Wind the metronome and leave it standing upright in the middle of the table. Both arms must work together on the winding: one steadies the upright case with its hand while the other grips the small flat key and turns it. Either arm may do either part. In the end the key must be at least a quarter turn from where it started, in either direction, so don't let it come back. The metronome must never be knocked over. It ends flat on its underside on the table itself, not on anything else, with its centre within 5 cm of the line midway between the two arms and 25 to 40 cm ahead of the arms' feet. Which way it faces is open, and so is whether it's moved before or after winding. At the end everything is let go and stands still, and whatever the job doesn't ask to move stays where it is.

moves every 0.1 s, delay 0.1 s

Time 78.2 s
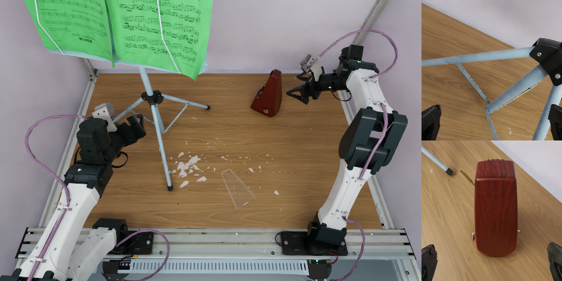C561 R572670406429557543553503585089 L436660360513541590589455508090

R473519524
R477519527501503498500
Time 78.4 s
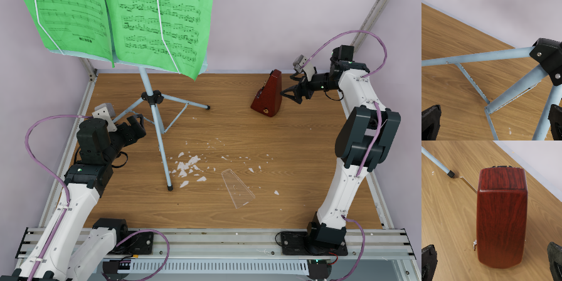C561 R567672407428556541551504586089 L436660360513541590589455508090

R483517526502504498500
R486515525502504498500
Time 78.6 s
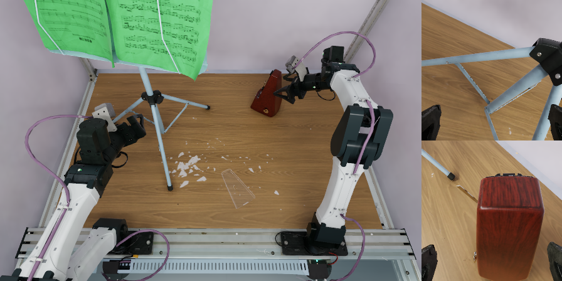C561 R561676411427556539550505586089 L436660360513541590589455508090

R491510520502504498500
R496505517503505497500
